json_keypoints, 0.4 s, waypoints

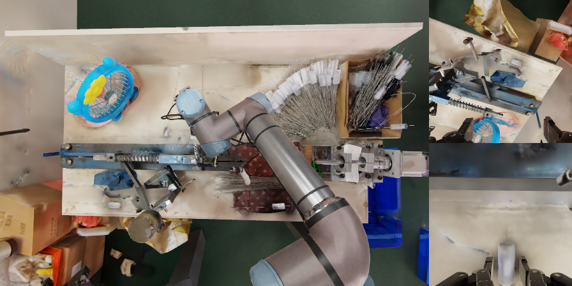R 654 -35 16, -3 0 -100, 35 94 -1, 36. L 372 356 416, 45 -1 -89, 0 100 -1, 87. Camera 533 -90 965, 1 4 -100, -34 -94 -5
{"right": {"points": [657.7, -35.3, 136.0, 644.0, -61.1, 16.3, 663.4, -8.5, 15.8]}, "left": {"points": [317.8, 357.1, 523.1, 371.8, 409.5, 415.4, 371.6, 302.2, 416.5]}}

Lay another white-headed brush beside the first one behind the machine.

{"right": {"points": [656.8, 10.8, 205.0, 639.5, -18.1, 84.3, 669.0, 47.9, 86.0]}}
